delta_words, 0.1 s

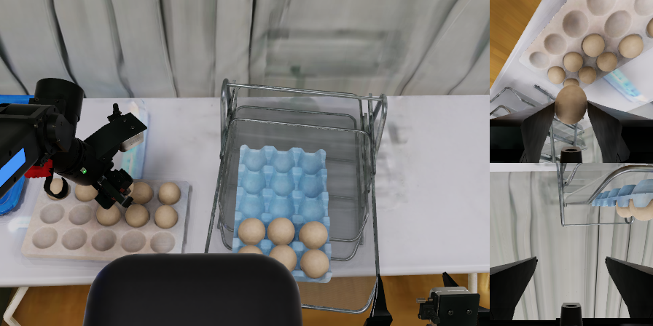R 235 613 264, -5 12 99, -100 -1 -5, 86. L -190 696 466, 30 91 29, -70 1 71, 41. Camera 856, 2 80 59, 100 -3 0

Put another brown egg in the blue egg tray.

R right 0 L right 54 up 37 near 14 ccw 2 close 7
